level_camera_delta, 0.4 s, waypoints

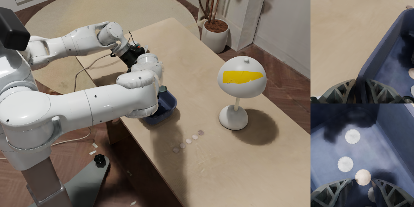R -31 1060 984, -2 95 30, 100 0 8, 33. L -28 1039 1101, 65 71 -28, -36 -4 -93, 11. Camera 1086, 0 74 67, 100 0 0

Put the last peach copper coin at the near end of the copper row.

R500510500500500500499 L500500500500500500493
